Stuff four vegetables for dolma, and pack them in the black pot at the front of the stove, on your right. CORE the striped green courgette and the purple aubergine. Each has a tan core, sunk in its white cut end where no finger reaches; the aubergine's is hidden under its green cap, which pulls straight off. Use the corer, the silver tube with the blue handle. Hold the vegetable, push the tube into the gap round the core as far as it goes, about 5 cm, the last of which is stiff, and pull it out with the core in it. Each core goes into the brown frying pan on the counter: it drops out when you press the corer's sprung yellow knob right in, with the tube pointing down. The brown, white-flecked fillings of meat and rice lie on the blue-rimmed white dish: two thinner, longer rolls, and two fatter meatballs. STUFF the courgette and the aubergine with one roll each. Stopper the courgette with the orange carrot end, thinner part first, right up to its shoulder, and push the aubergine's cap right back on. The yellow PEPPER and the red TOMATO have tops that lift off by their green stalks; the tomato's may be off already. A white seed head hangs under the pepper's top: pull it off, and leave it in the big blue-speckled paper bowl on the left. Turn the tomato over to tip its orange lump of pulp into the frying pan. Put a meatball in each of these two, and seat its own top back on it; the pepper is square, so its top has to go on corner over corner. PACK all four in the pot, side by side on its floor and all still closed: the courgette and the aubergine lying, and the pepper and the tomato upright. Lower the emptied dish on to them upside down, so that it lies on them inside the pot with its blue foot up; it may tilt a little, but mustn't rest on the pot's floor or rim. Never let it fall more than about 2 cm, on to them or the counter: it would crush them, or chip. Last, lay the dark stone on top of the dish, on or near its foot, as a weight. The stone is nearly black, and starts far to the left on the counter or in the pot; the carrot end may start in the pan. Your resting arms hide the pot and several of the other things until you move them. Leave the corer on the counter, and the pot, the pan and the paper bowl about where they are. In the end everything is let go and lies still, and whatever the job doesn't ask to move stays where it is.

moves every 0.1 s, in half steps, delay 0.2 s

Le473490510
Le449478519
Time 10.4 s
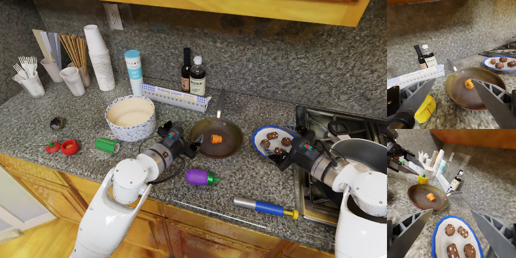C546 R559636372448524582569456557079e568652246 L497642384554522581579521442078e422659261

Le440470525
Le442466527
Le445462528
Le449458528
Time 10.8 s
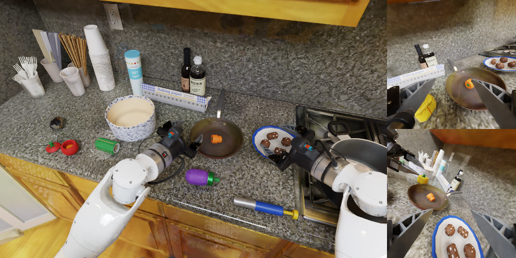C546 R559636372448524582569456557079e568652246 L496642384554522581579520442078e413655265

Le451456529
Le455454528
Le457450530
Le462446531
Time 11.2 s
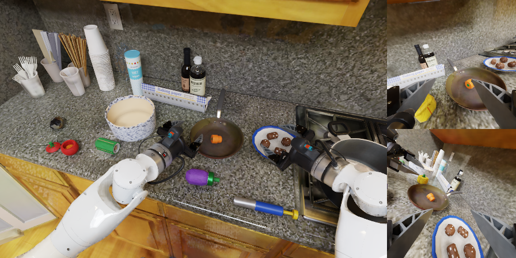C546 R559636372448524582569456557079e568652246 L496642384554522581579520442078e401645271

Le466444530
Le470442529
Le472440531
Le476438530
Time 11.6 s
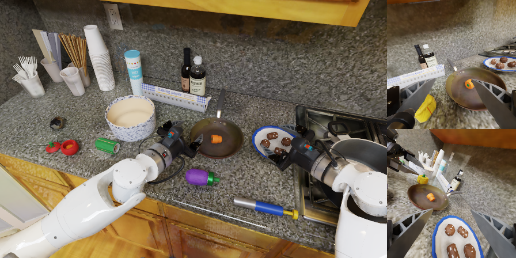C546 R559636372448524582569456557079e568652246 L497642384554522581579520442078e394634277

Le482436529
Le486436530
Le490434529
Le494432528
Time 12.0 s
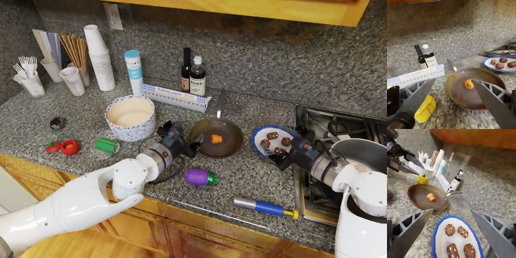C546 R559636372448524582569456557079e568652246 L497642384554522581579520442078e390622283

Le498432527
Le502430526
Le506430525
Le509430523
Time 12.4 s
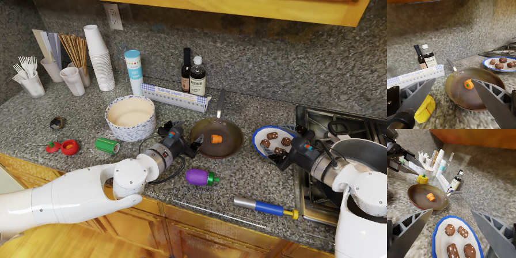C546 R559636372448524582569456557079e568652246 L497642384554522581579520442078e389609288

Le515432523
Le519432520
Le523432520
Le527434519
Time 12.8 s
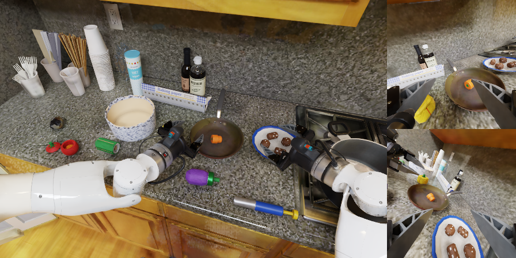C546 R559636372448524582569456557079e568652246 L497642384554522581579520442078e391595293

Le519456510
L496500501
hold
hold
